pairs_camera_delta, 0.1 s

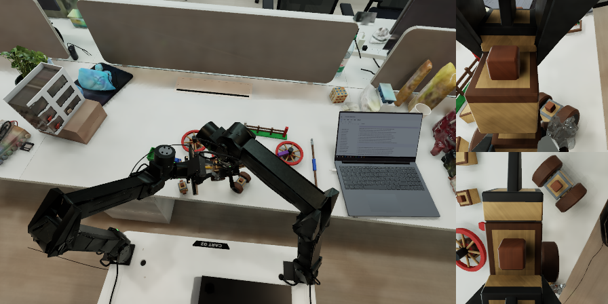R -2 38 784, 1 22 98, 14 97 -21, 31. L -46 57 827, 92 -3 38, 12 97 -22, 31. Camera 888, 2 -52 -85

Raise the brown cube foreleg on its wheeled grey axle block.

R: position x=+0 y=+0 z=+0 grip=-31 | L: position x=-1 y=-3 z=+1 rotation rx=+0.0 ry=-0.6 rz=-0.4 grip=-31
